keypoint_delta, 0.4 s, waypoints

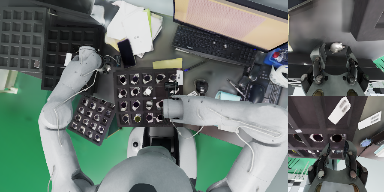R 22 940 -56, -1 100 0, 100 1 4, 43. L -386 987 169, 0 100 0, 1 0 -100, 60. Camera 991, -15 99 -1, 99 15 0

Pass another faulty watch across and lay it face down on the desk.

R501500500504501501495500500 L499468500502500505502500496
